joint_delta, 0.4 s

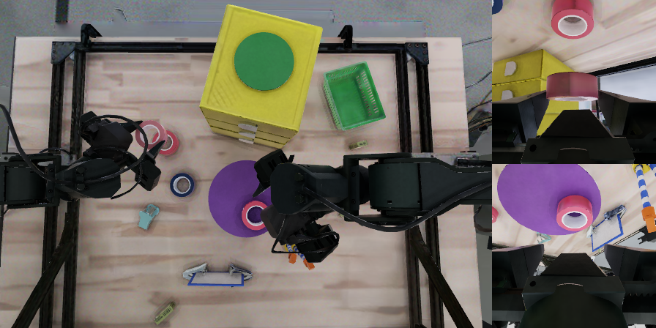R joints 1 93 78 -43 -16 -24, -50 -48 195, -29 52 -80, -87 -49 -1, 78. L joints 3 59 28 -18 -35 -33, 110 203 126, 60 -51 -61, 64 76 -1, 61. Camera 1 3 699, 8 -2 -100, 0 -100 2

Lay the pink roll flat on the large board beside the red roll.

R500500500500500500501 L499494515481501502488
